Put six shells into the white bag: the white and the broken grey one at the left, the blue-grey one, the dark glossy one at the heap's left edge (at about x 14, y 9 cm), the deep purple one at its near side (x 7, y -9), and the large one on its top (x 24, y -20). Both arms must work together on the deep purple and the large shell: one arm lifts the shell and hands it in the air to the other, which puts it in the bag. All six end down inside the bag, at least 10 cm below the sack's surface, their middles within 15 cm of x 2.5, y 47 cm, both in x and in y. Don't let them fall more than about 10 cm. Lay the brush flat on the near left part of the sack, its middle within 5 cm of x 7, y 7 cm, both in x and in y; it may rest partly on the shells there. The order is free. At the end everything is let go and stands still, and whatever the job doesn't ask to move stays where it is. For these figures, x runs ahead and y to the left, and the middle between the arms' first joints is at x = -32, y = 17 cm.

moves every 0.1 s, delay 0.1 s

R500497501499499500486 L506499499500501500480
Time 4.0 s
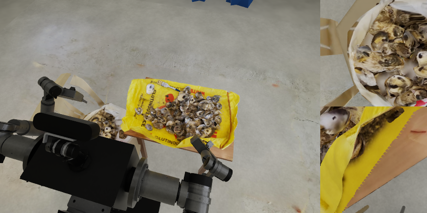C558 R558745341514583555563535431092e531739266 L372742412509595529597498475092e348727357

R499494501499498499486 L511500496500502500480
R498487503498496497493 L524498493500504500489
R497481504497494497500 L535497490500506501500
R491476511496490495500 L547495488500508500500
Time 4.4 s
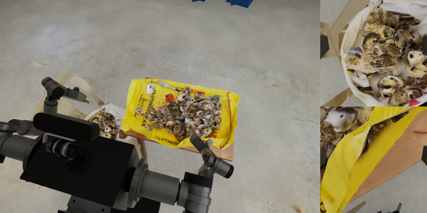C558 R557741341513584553567532433079e536738275 L380741410511595529595498470074e353726358

R485475517494486494500 L556495486500509500500
R478482524494485493500e521480553 L558494486501510500500
R470491529494485493500e507483542 L559494485500510500500
R467497529493485493500 L559495484500510500500
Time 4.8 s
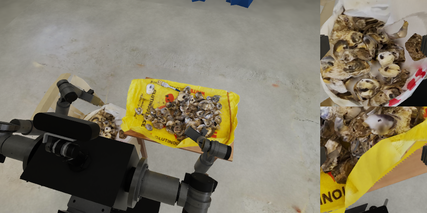C558 R549733349510588547582519446079e546731296 L404738404515595528590498457073e367724359

R466498529493486493500 L558495484501510500500
R468499526494487494500 L557497482501509500500
R471499524494487495500 L558498481500510500500
R477499519496490496500 L557500479500510500500
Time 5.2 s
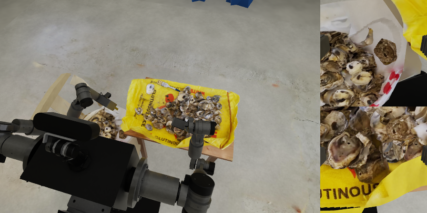C558 R536733361510592539593506464079e543725309 L430736397519594526583499444073e381720358

R482499516497493497500 L557502477500510500500
R488500510498495498500 L556504476500510501500
R492500506499497499500 L555504474501510500500
R496500502 L554506473501510500500
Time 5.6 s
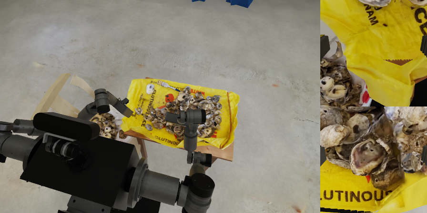C558 R529732367509593536596501473079e540722315 L456737387523594524573499432073e393714354

L554508472500509500500
L545507475500508500500
L538507478500507500500
L524505486500505500500
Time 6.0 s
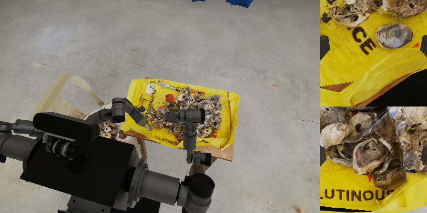C558 R529733367509593536596500474079e539722315 L477739376527594522564500423073e403710350

L514503491500503500500
L505503496
L500502499
L499502500
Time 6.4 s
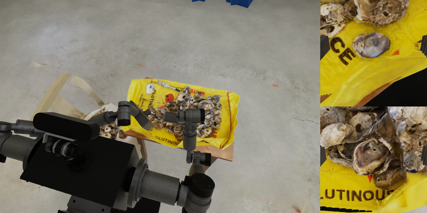C558 R529733367509593536596500474079e539722315 L483740373528594521561500421073e406707348

L498502500
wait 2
R500506500 L500506500499499502493
R500511500 L499511501498499503493
R499522500 L499522502496498504500
R499532500 L499533502495497506500
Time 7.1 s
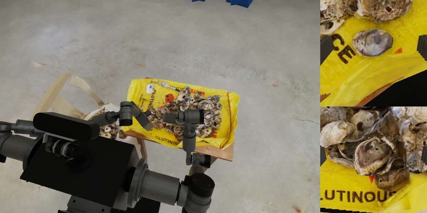C558 R528736367509593536597501474079e539724312 L483744373524595519562500421067e406707348

R499531499 L498530502495497506500
R499525499 L498525502496498505500
R500519499 L499518500498499503500
R500514499 L499514499
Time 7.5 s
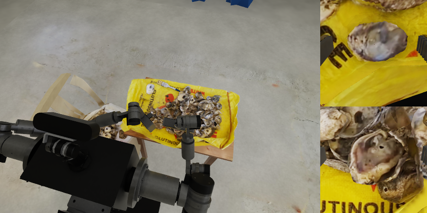C558 R527747368509593536597501475079e538730302 L482756374516598514565501424067e407706347

R500511499 L499512499
R500510499 L498510499
R500506500 L499505500
hold
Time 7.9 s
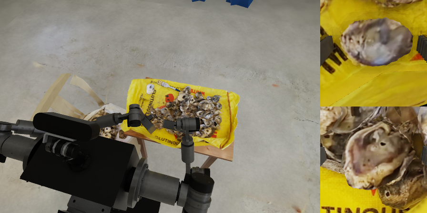C558 R527752367509593536597501475079e538732298 L482761374515598513565500424067e406708347

hold
hold
R501500499500500499460 L500500500500500500460
R501500500500500499460 L500500500500500500460
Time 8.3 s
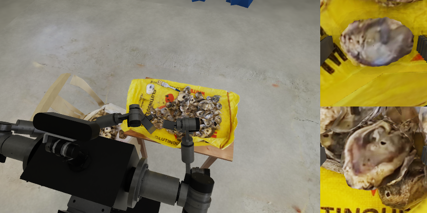C558 R527753367509593536597500475068e538732298 L482761374515598513565500424056e406708347

R500500500500500500460 L500500500500500500460
R500500500500500500460 L500500500500500500460
R500500500500500500460 L500500500500500500460
R500500500500500500460 L500500500500500500460
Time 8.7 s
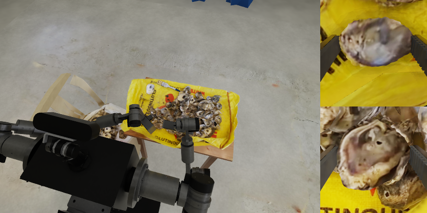C558 R527753367509593536597500475056e538732298 L482761374515598513565500424055e406708347

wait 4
R500493500 L500494500
R500486500 L501487500
R500491501e500496508 L501491501e501495505
R500485501 L502485501
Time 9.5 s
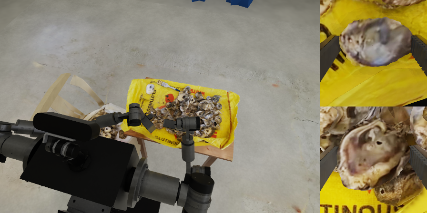C558 R528749367510593536596499474056e539731302 L482758374515598513565500424055e407706348

R500487500e500494511 L501487501e502492508
R500484501 L502483501
R500488500e499494511 L501487502e502492507
R500487501 L501488501
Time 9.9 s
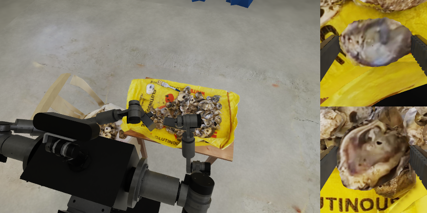C558 R528744367510593535596499474056e539728306 L482752374515598513565500424055e408703350

R500483500 L501484501
R500489501 L501489501
R500498501 L501497500
hold
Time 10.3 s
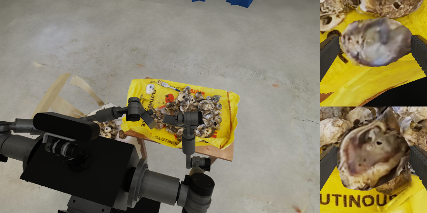C558 R528739367510593536596500474056e539726310 L483747375516598514565501424055e409700352

hold
L494498502
L489497505501500499490
L478494510502500498490
L467491514502500498490
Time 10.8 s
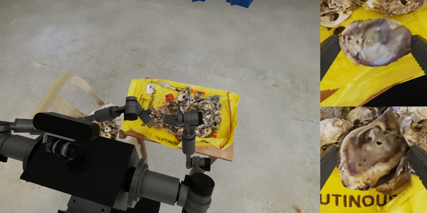C558 R528739367510593536597500474056e539726310 L479746376517598514565500424055e406703353

R496499502500499501490 L455490519502500497490
R492498504500498503490 L448488522503500496490
R483496508500496506490 L443490522504499497490
R476495512500495508490 L442493519503500497490
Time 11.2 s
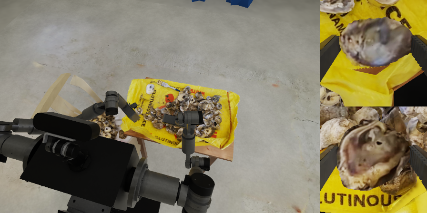C558 R525739368506593536597503476056e537725311 L460741385522596519565500424055e392712358

R467493517500493512490 L442498517503500496490e460525499
R459491520500491515490 L441501515504499496490e458525495
R455491521500490515490 L440504512503499496490
R452492523500489516490 L439506511503500496490
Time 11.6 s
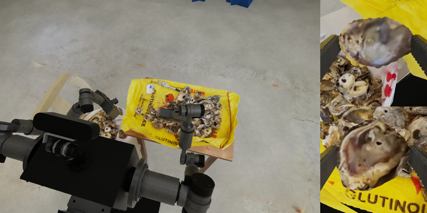C558 R510736376484592535597521487056e530723315 L434739392528593524565500424055e373722358

R452494523500490517490 L440510510503500497490
R453495522500490516490 L440514510503499497490
R452498523500490516490 L443524508503499497490
R452498523500490517490 L448532506502500497490
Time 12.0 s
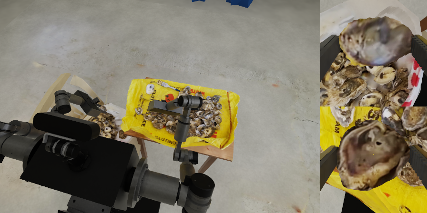C558 R490734386457585530589545502056e522720318 L409744396533590529565500424055e349729353

R454500521500490516490 L456544504498500502490
R457501521500491515490 L463551503495499507490
R464502517500492513490 L474554502494500507490
R471501514500494510490 L480559501494500506490
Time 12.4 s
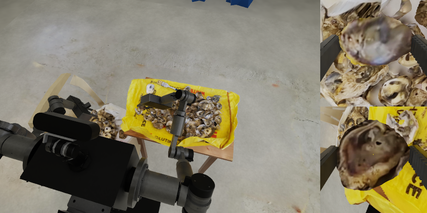C558 R471734396434572522575564514056e517716321 L392763399529592526565501424055e329733340

R482500509500496506490 L484558500495500505490e494504481
R489500505500498504490 L485557500495500506490e499504486
R495500502 L489547500496499505490
L493538500498500503490
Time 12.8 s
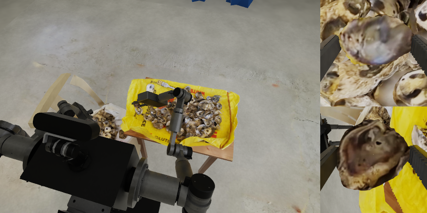C558 R463734399427566519569571518056e516714322 L385788399521596518565500424055e326734333

L497526500
L499516499
L500508500
hold
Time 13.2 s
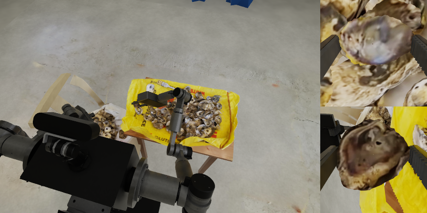C558 R463734399427566519568571518056e516714322 L383798399519597517564501424055e326735331

hold
hold
L500500500500500500534
L500500500500500500534
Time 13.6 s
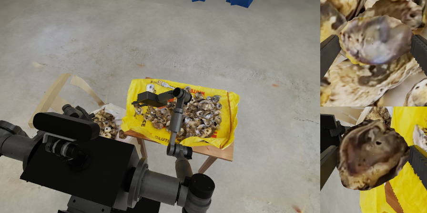C558 R463734399427566519568571518056e516714322 L383798399519597517564500424057e326735331

L500500500500500500528
L500500500500500500515
hold
hold
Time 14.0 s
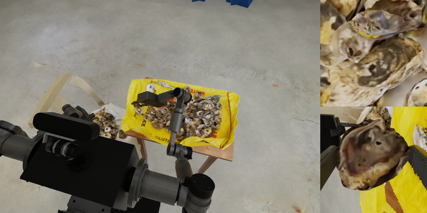C558 R463734399427566519568571518056e516714322 L383798399519597517564500424087e326735331

hold
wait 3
L502494500500500499500
L504487501501501498500
L508473503502504496500
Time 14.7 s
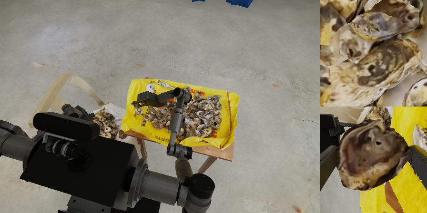C558 R463734399427566519568571518056e516714322 L384795399521596518564500423087e326734332

L512461505503505494500
L515449507505506492500
L518441508506508491500
L520439508506508491500
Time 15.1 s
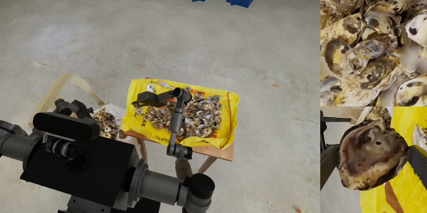C558 R463734399427566519568571518056e516714322 L390777401532592521557499418088e324733336

L520439507506508491500
L526441504506508491500
L533443503507509490500
L540449498507508487500
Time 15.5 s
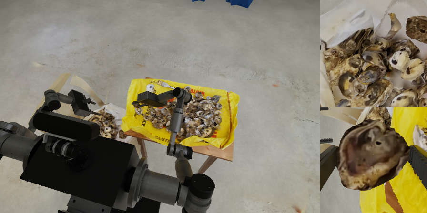C558 R463734399427566519568571518056e516714322 L400752404547585524547499412088e326729345

L546454495506507485500
L552461490505507485500
L555467488506506485500
L557471486506506485500e535511490
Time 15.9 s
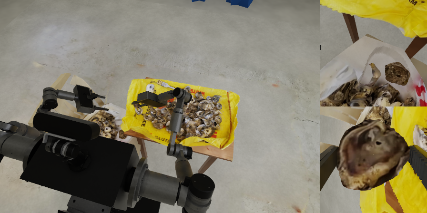C558 R463734399427566519568571518056e516714322 L424731400569568525535499406088e337731348

L558474485505506486500e537510488
L561483489504505487500
L562492493503505489500
L551507502502503494500
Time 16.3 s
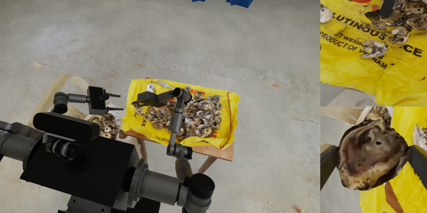C558 R463734399427566519568571518056e516714322 L447724396582553523528499404088e349734344

L542519508
L532518507
L524513507
L518510505
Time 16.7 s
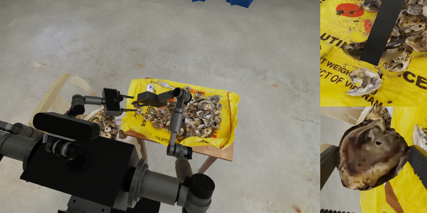C558 R463734399427566519568571518056e516714322 L463730398584550522526499404088e359735342

L513508503
L507504501
hold
hold
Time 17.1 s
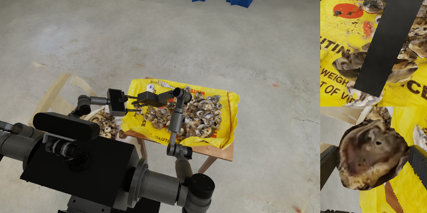C558 R463734399427566519568571518056e516714322 L468733399584550522526499404088e362734341

hold
L498503500500500500460
L496507499500500500460
L497505499500500500460
